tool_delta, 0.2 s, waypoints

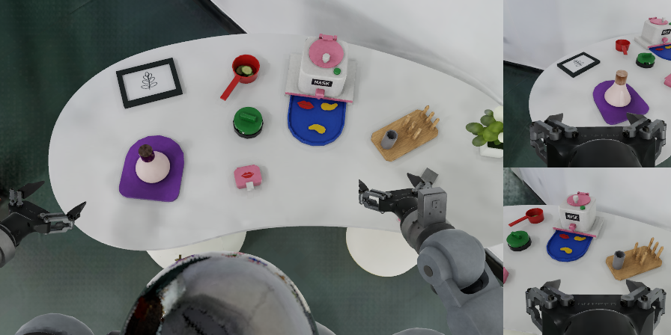R 276 998 399, -13 65 75, 99 2 15, 102. L -385 989 363, 35 59 73, 90 0 -44, 102. Camera 1143, 0 92 39, 100 0 0

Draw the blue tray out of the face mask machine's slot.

R512494529497491503459 L508515513500499500500
